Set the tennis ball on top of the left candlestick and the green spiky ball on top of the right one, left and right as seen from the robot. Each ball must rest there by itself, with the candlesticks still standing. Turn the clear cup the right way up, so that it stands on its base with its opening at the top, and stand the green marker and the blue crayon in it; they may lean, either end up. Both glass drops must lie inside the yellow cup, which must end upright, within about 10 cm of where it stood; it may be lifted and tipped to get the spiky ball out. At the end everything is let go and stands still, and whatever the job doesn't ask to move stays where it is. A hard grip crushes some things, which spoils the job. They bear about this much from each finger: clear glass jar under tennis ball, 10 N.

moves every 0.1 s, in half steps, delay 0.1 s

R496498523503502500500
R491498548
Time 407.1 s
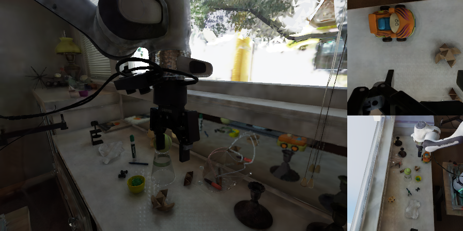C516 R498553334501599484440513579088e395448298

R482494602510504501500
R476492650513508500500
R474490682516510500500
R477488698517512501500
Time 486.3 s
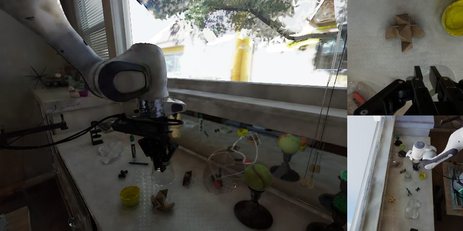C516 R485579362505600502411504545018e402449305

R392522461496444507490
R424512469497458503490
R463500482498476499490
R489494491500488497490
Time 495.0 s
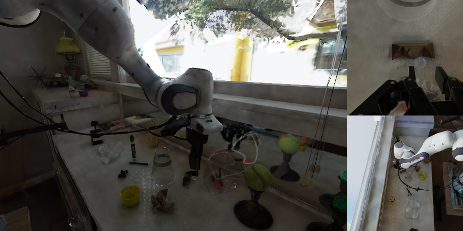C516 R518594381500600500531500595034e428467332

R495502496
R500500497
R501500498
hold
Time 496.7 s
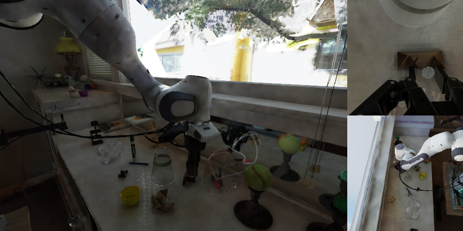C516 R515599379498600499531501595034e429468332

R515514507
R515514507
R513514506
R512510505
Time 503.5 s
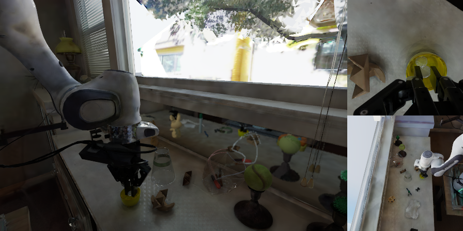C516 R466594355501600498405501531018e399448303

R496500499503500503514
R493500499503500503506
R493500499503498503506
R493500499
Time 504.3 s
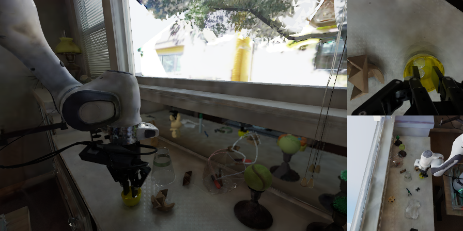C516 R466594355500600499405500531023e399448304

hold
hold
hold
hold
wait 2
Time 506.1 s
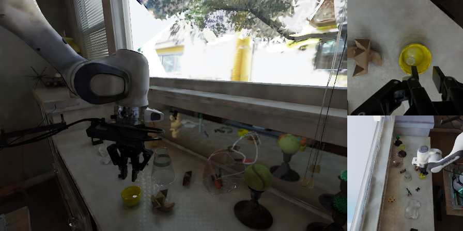C516 R466579359488599497402489518031e396448300

R589404599564448523535
R583448597582456509526
R573482593591462498518
R566518590586472489509
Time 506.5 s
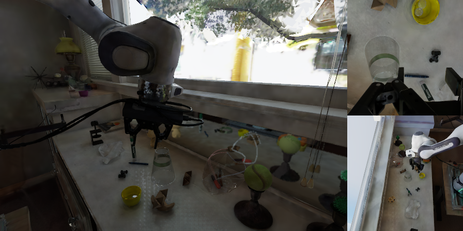C516 R476562374476593528403479487066e400448301

R564544588581482482500
R556558571560490482500
R546564554543494484500
R531550531522496490500
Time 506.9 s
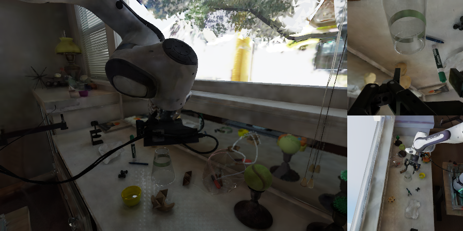C516 R484565387478573565404496472071e406450306

R523534519508496494500
R519518508
R519510506
R518510507
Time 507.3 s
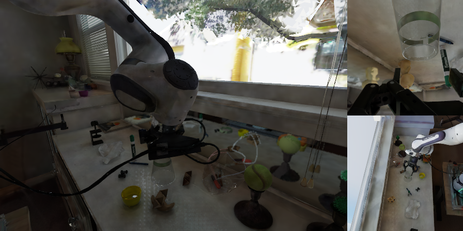C516 R485568389479570568404500471071e409451309

R516512506
R513512503
R510512503
R506510502
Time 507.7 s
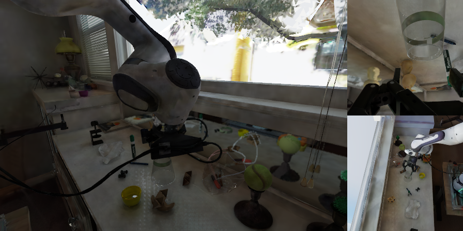C516 R486568389480571568404500471071e410451310

R502506504
hold
R496496502
R497494500
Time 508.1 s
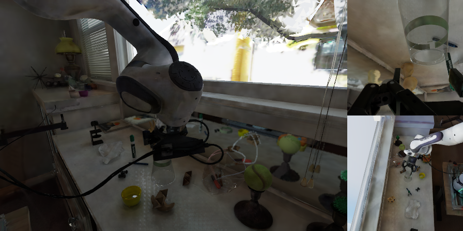C516 R487570389479571567405500470071e411452312

R497494497
R497496497
R496496499
R496496499
R494496500
R496496499
R496496499
R496496499
R496496499
R496498499
R496498499
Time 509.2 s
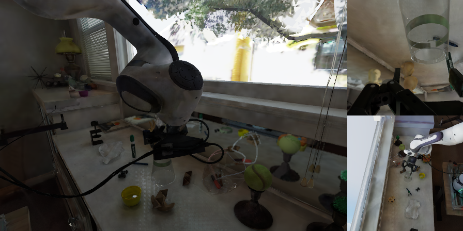C516 R487569390479571567404500470071e411452311

R494500498
R494500498
R496500499
hold
R497516500
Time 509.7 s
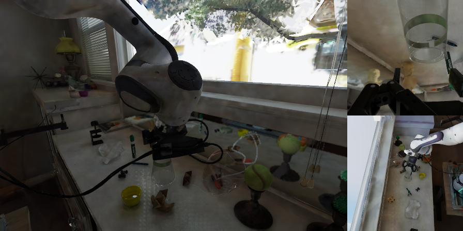C516 R487569389479571567404500470071e411452311

R496532502
R496552502
R499568502
R504580501
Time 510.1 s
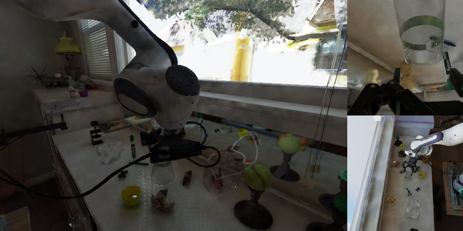C516 R485571390479570568404499471071e411452312

R511586499
R516576500
R518564500
R520550501497500495500
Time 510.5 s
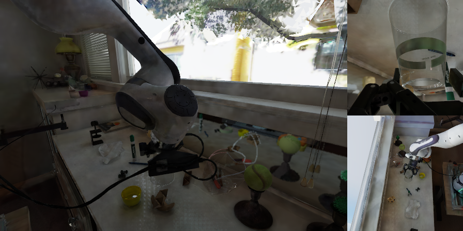C516 R483580389477569568405498470071e415454316

R521540502497500495500
R524536502497500495500
R524536502497500495500
R524536502497500495500
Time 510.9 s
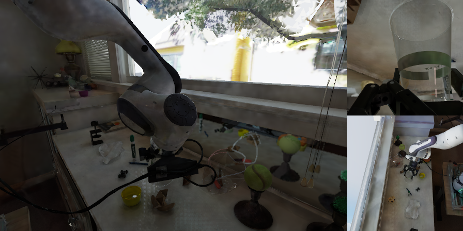C516 R483584389477569569405498470071e417455318

R526538504495500496500
R525532505495500496500
R525528505495500496500
R525524505497500495500
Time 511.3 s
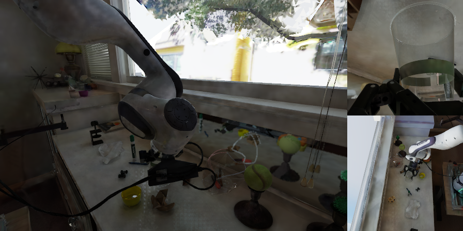C516 R483586389477569569404498470071e418456319

R523520504497500495500
R523520504497500495500
R520518504495500496500
R514514502
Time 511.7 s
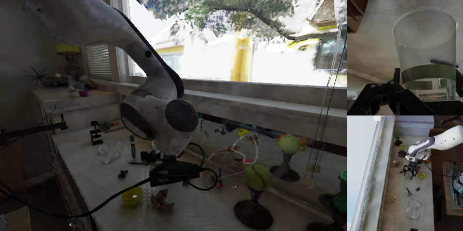C516 R484587389478570568404499471071e419457320

R509510502
R504506498
R500506497
R498506496
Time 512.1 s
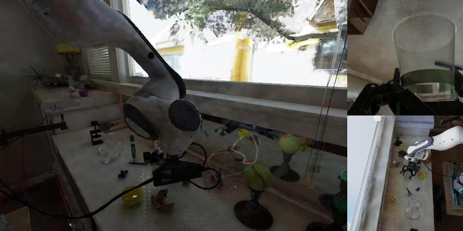C516 R486588390479570568405500470071e420457321

R498508496
R498510496
R498510496
R498510496
R498510496
R498510496
R498510496
R498510496
R498510496
R498510496
R498492496
R498474496
R495464493487496481500
R494456492474492465500
R479452488457482445500
R459452484446476434500
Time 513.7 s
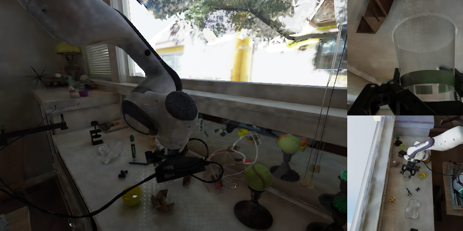C516 R489587389486578561405508468071e417456320

R447458482446476436500
R443464481454478443500
R448474477464482456500
R458482472469486466500
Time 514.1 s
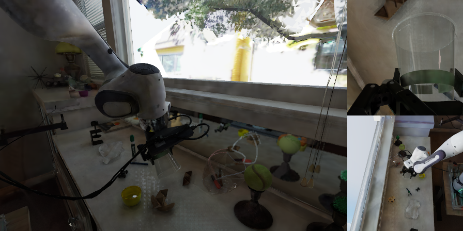C516 R486584389511594534418527449071e408452316

R465486473475490474500
R469486474478492476500
R471488475478492479500
R472488474477494478500
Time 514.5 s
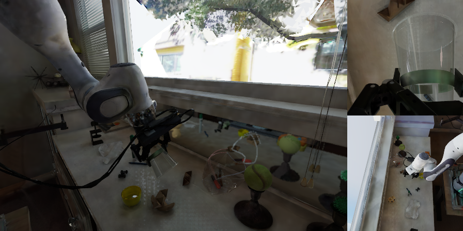C516 R483585387521595522426530440071e406451314

R472488474474492475500
R474490472468492473500
R472494465452488464500
R475494461438486455500
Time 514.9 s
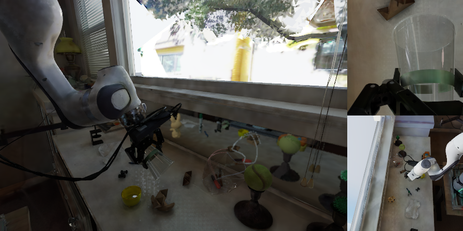C516 R479587386531594511435530430071e405451314

R480496462426482445500
R482498466417480440500
R484508473423482445500
R487518481432486453500
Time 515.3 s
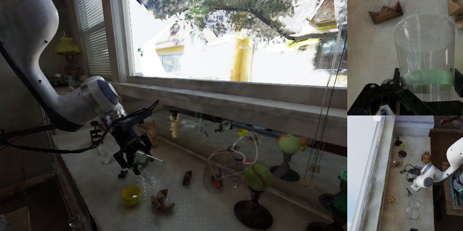C516 R472590380554581478451510413071e404452320

R503526490456492465500
R518530494477496475500
R529524496490500481500
R531514495497502485500
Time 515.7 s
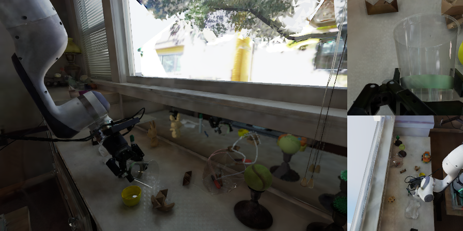C516 R468597379563571468456498410071e405456331

R528500495499504486500
R528488495500502487500
R523486491499502489514
R523486488499502489514
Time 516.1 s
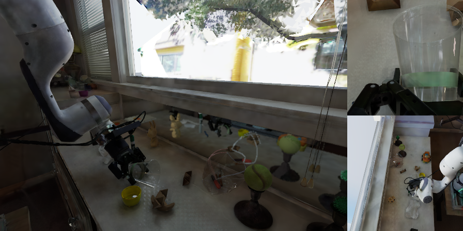C516 R469599380563570467456498410072e407458334

R523486488499502489511
R523486488499502489500
R519488490501504490500
R514490493501502493500
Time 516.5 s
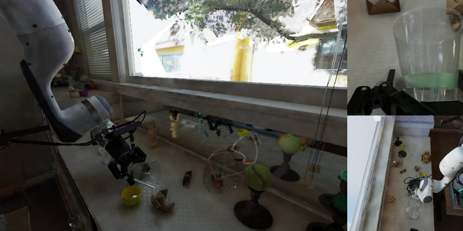C516 R471599379565568467456498410085e407458334

R507492498
R502492501
R497494503
R497494503
